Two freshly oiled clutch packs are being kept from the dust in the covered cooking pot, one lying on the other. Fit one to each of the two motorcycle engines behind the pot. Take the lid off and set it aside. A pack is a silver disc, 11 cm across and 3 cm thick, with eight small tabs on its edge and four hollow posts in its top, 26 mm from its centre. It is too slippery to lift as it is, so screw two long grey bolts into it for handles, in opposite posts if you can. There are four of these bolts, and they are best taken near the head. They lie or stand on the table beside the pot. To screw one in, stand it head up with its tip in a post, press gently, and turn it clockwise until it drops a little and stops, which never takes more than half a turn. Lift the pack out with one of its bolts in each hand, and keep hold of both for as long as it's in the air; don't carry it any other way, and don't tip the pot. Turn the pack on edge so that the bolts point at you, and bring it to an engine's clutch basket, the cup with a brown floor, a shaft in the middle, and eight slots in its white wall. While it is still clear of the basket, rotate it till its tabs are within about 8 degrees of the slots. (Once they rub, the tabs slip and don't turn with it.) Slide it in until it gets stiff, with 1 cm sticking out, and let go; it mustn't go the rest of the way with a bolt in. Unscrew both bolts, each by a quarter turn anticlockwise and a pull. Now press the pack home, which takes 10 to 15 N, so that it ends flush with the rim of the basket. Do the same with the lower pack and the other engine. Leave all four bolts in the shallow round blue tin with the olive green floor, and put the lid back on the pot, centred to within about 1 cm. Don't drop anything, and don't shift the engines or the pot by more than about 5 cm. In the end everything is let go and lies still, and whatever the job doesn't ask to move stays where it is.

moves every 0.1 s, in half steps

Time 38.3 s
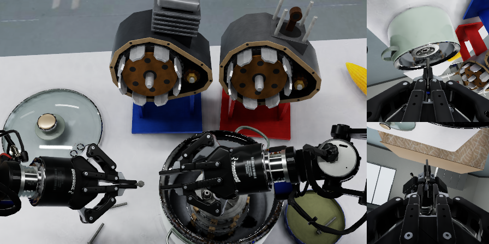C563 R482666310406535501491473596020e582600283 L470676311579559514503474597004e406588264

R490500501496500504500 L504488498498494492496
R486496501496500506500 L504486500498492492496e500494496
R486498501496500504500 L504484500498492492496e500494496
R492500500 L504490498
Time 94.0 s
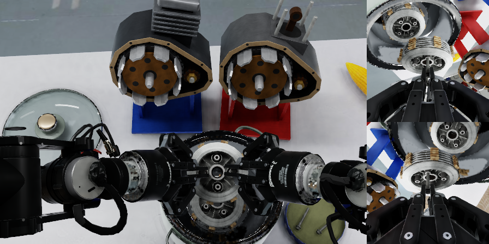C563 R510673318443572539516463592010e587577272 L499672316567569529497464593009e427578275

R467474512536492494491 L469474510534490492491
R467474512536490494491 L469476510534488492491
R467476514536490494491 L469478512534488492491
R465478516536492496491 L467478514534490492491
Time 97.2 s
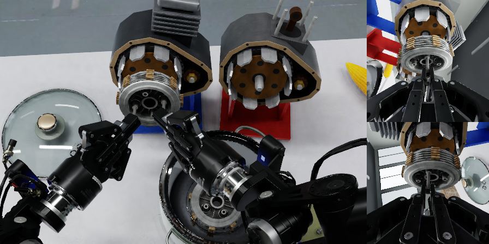C563 R481658339438521575499403526010e576612286 L470660335561509578479406527009e397616256

hold
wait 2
R500500502498498498491 L500502502
R498500506 L500502504498498498492
R497498512496496496491 L500504508496496496492
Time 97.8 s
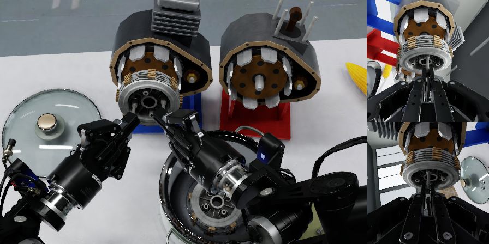C563 R480659339437523574498404528010e576611286 L470660336561508579478406527009e397617256

R495502516494494494491e508496498 L499508512494496496491e499526488
R497500522e510506499 L501510516e499532486
R499504522 L501514518
R501508522 L503518518
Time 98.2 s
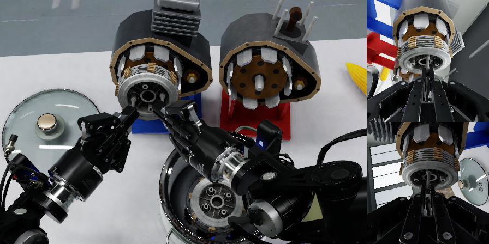C563 R480660343436526572495405530010e576611286 L469661340559509580476407528009e397621255

R499506524 L503516522
R499506524 L503514520e506530496
R499504520 L503512518e505534490
R497506512e504516500 L501512510
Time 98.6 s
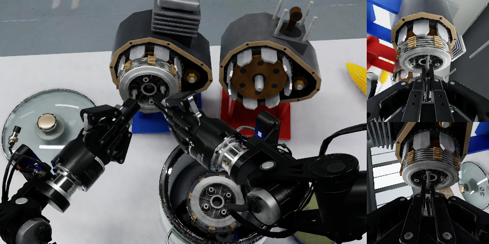C563 R480661348436525573495404529010e575612286 L469662345559509580476407528009e398625255

R499506510e504518498 L502512508
R501506512 L504514508
R499504512 L503512510
R499504510 L504510508e504524492
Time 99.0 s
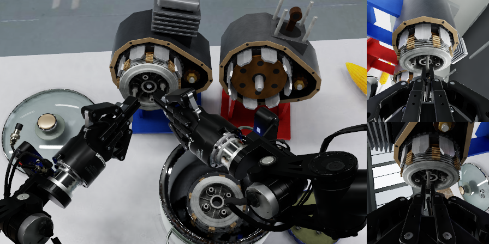C563 R480662350436525573495404529010e576614286 L469664347560509580476407528009e399627256

R500504508 L504508508e505526490
R498504504 L502510502
L502508498
L502506496
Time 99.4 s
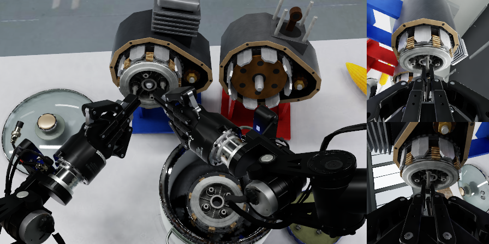C563 R480662351436525573495405529010e575615286 L469664348559509580476407528009e399629255

L502506496
L502506496
L504506498
L504504498
L502504498
L502504498
L502504498
L502504498
L502504498
L502502498
hold
R500500500500500500514 L502502498500500498514
R500500500500500500511 L502502498500500498512
R500500498500500500508 L500500500500498500508
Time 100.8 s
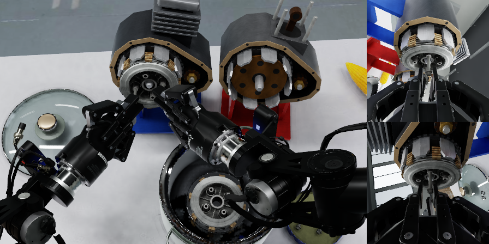C563 R480662351436525573495404529020e575615286 L470665347560509580475407529019e399630255

L496498502
hold
L498498502
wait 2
R502502500500502508500 L498498500500502506500
